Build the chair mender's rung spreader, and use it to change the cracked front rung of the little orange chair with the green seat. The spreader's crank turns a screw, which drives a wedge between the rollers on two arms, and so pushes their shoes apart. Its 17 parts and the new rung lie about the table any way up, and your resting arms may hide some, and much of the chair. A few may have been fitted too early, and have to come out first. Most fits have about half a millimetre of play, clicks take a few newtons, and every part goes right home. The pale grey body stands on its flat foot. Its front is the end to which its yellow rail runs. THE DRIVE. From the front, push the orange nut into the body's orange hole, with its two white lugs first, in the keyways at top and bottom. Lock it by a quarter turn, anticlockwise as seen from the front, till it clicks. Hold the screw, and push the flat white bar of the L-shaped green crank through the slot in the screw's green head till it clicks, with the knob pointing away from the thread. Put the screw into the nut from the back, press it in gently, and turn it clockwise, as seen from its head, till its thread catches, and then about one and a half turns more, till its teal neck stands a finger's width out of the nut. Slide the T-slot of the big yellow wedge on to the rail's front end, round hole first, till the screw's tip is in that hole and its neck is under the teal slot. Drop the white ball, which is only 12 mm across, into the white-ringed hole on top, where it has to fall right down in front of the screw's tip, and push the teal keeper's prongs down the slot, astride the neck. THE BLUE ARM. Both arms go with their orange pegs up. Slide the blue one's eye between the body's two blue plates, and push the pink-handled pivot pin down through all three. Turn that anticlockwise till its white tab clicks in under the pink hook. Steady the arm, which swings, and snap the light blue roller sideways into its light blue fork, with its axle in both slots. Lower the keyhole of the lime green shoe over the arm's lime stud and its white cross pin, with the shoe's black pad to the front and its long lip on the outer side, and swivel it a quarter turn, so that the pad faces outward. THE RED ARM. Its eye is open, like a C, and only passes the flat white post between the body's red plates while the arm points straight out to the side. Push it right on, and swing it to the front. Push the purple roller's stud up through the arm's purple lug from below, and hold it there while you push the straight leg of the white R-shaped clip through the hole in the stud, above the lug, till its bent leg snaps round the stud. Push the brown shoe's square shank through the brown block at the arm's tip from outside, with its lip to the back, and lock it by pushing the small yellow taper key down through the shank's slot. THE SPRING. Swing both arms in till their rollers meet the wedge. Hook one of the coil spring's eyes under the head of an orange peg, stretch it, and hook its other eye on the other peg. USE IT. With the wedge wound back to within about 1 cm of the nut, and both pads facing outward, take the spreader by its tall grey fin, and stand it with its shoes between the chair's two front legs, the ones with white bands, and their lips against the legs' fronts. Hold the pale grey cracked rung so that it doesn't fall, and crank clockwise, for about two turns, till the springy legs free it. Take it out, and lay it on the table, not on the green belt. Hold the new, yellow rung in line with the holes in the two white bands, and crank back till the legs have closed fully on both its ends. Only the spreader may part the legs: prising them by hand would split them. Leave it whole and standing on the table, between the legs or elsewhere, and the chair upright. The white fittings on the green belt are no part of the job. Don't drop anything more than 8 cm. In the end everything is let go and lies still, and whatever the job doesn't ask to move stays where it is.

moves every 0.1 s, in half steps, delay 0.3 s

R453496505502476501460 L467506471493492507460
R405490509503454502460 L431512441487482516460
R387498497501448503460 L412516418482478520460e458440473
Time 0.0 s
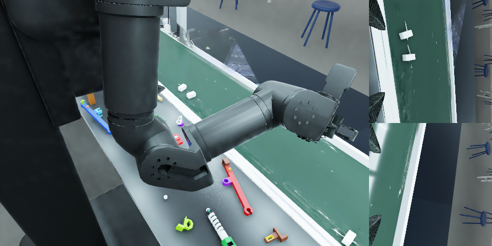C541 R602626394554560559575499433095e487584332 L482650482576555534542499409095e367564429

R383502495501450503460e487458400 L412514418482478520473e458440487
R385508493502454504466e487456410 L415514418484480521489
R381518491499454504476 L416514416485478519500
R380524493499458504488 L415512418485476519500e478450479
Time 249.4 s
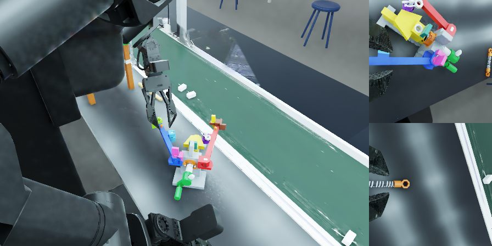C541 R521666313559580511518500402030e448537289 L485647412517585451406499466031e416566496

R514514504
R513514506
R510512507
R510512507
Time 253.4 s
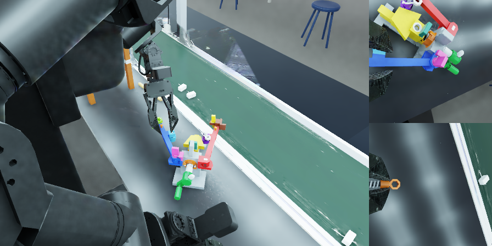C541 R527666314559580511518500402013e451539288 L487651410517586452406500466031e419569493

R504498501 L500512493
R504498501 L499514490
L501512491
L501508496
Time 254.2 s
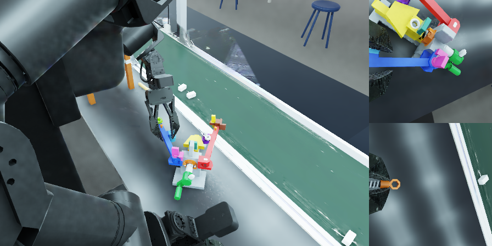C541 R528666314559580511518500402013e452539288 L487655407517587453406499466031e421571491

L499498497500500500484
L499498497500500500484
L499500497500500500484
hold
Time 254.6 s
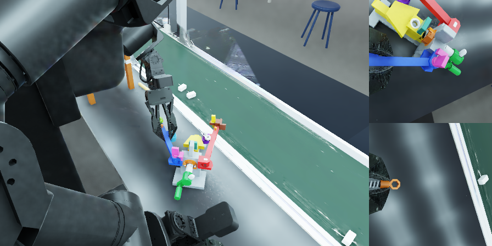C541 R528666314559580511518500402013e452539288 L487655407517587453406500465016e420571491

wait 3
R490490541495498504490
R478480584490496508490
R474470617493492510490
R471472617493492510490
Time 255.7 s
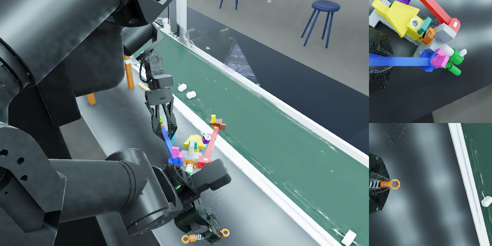C541 R522661334553585504522491403013e453540288 L487655407517587453406500466016e421571491

R493454615494468513490 L515500503500520500490
R502446614494460513490e556566525 L516500501498520499490
R521434607495444511490e583568523 L516500501500520500490
R523430604499434516490 L514500500501520498490
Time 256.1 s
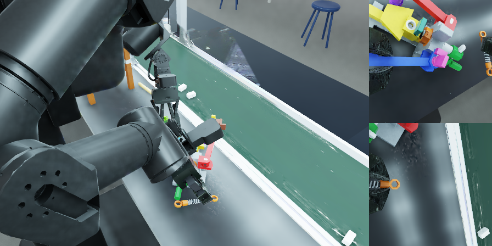C541 R516655355544590503534486407013e458549291 L490655408510587451402499479016e427569493

R539434586504428512490 L514500500501520498490
R541444580509428511490 L514500500500518500490
R532458564511426512490e691478501 L516500498500518500490
R526466558515428514490e704436495 L516500498500520500490
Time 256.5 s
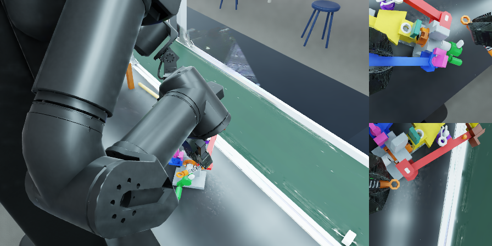C541 R514644374526595515571491431013e476560295 L493655408504587450400500493016e433567494

R520478542511426512490 L510500499500512500514
R517486543512426510490 L504500498500504500508
R506496549513424509490e614434530 L501474513500500500507
R500504550514422507490e587456538 L504450531
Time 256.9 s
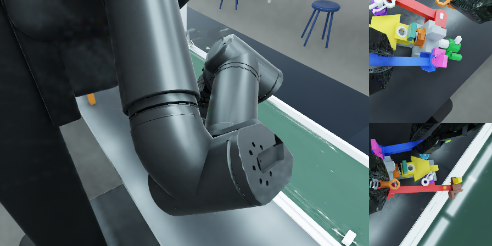C541 R516636388500595533597508476013e509557297 L496655408497587450400500505016e438566494

R492512552517420507490 L515438550498492499521
R490518556518424505490 L521440555496486499521
R485526555517426504490 L534452575486462500516
R481528562519426503490 L547458588478442497507
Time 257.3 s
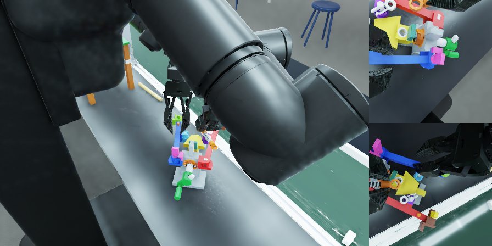C541 R515635397477590536596516523013e529547301 L495651410496586450400499506023e438564496

R480532563519426503490 L542468604473438494500
R481532562519428503490 L535466600467444488500e387478515
R479532565519428503490 L518488571483466493500e430488504
R479532565519426503490e503552626 L501504532497488501500
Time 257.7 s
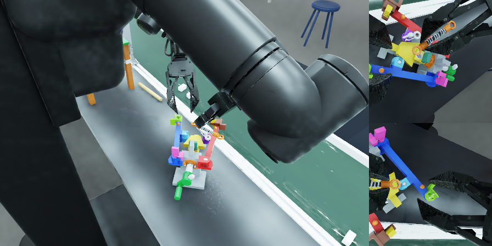C541 R511640409452584527563511577013e536552315 L502639425514579440403499477044e425558503

R488520544511458502490e497534582
R497508522503490499490
hold
hold
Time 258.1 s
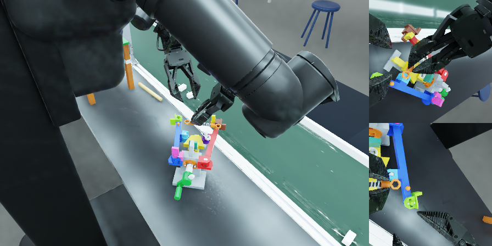C541 R507646420440579511519500598013e539560334 L505637435529571436409499459044e413556505

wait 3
R497504498501500503490 L521506519500510500500
R494506498 L542514537500520500500
R496506499 L540512538501514498500
R493504500 L535512535503512499500
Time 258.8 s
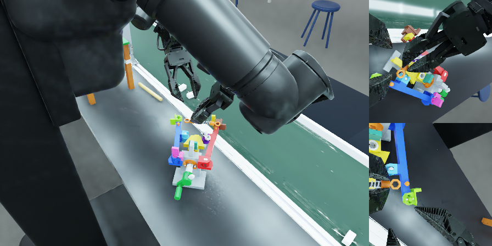C541 R507647422440580510516499599013e539561337 L506637436527571435408499460044e414556504

R494506498 L531514533502516501500
R494506498501500503490 L540512534501514498500
R496506499 L523510523503506499500
R496504499 L517510518503506499500
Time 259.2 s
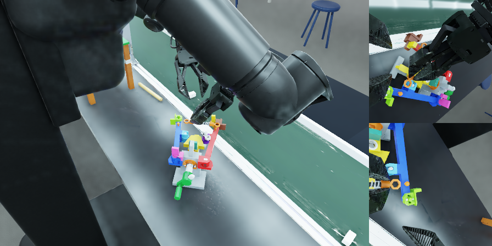C541 R507647422440579511517499599013e538562337 L511638441520570432405499470044e421558504

R496500499 L515508517500508500500
R496500499 L518508519500508500500
R496500499 L515506517502506501500
L513506513
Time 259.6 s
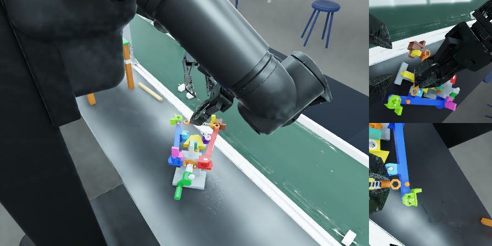C541 R506648422439579511517499599013e538562337 L517640446515570431402499478044e429559502

L512506510503504499500
L509506511500506500500
L509506511500506500500
L508506510
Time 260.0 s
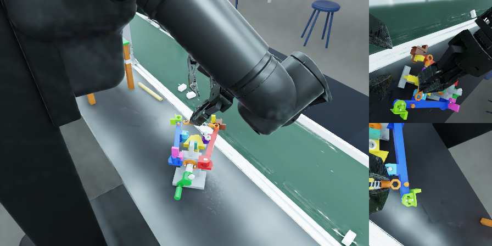C541 R506648422439579511517499599013e538562337 L520641448513571430402499482044e434560501

L504504505
hold
hold
hold
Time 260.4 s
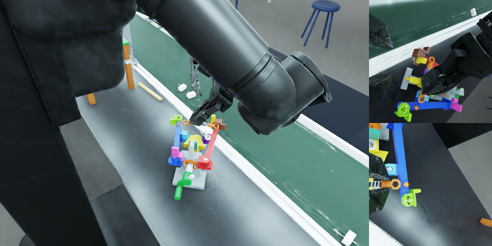C541 R506648422439578511517499599013e538562337 L522641450511570430401499484044e437560500

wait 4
R500504500
R500510500
R501514498
R501514498
R501514498
